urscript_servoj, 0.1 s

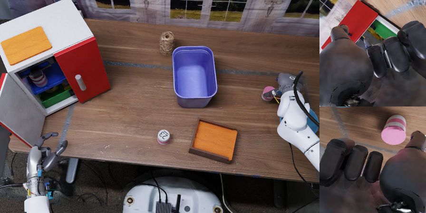R joints -18 -56 -57 -96 -19 -47 18, 668 -351 76, 13 0 -99, -78 61 -10, 80, tips -67 -118 237, -67 -213 236, -22 -139 132, -6 -145 127, 10 -152 120. L joints 105 10 -30 -110 -3 -19 5, 340 456 132, 77 -55 -33, 52 83 -19, 42, tips -55 143 223, -55 195 223, -24 151 121, -4 154 117, 18 153 117. Camera 25 59 1118, 44 5 -90, 11 -99 0
servoj([-0.3060, -0.9782, -0.9878, -1.6789, -0.3383, -0.8177, 0.3175]) # right
rq_move(40) # right
set_thumb([-0.067, -0.118, 0.237]) # right
set_index([-0.067, -0.213, 0.236]) # right
set_middle([-0.022, -0.139, 0.132]) # right
set_ring([-0.006, -0.145, 0.127]) # right
set_little([0.010, -0.152, 0.120]) # right
servoj([1.8408, 0.1728, -0.5229, -1.9255, -0.0462, -0.3259, 0.0836]) # left
rq_move(142) # left
set_thumb([-0.055, 0.143, 0.223]) # left
set_index([-0.055, 0.195, 0.223]) # left
set_middle([-0.024, 0.151, 0.121]) # left
set_ring([-0.004, 0.154, 0.117]) # left
set_little([0.018, 0.153, 0.117]) # left

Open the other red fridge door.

rq_move(42) # right
set_index([-0.067, -0.214, 0.235]) # right
servoj([1.7753, 0.1710, -0.4728, -1.9399, -0.0671, -0.2455, 0.0919]) # left
rq_move(135) # left
